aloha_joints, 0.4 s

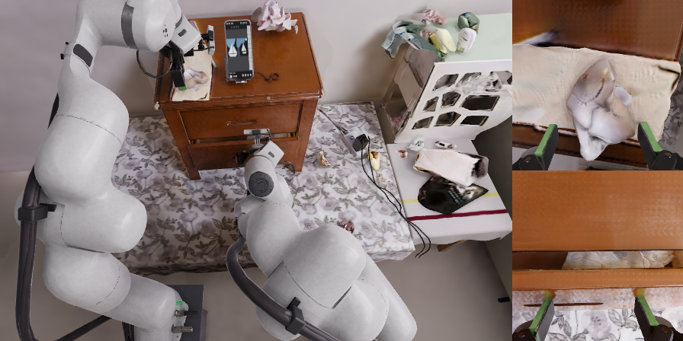R joints -61 -30 102 -149 21 192 27, 513 -28 217, 74 3 -67, 7 -100 3, 90. L joints -16 3 4 -81 2 92 72, 584 188 526, 14 2 -99, -98 -13 -14, 91. Camera -104 -31 1187, 48 1 -87, -1 -100 -1
[-0.282, 0.060, 0.065, -1.417, 0.042, 1.607, 1.248, 1.00, -1.070, -0.530, 1.772, -2.603, 0.361, 3.345, 0.476, 1.00]

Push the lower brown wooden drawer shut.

[-0.282, 0.060, 0.065, -1.416, 0.042, 1.607, 1.248, 1.00, -1.135, -0.509, 1.800, -2.552, 0.343, 3.341, 0.474, 1.00]
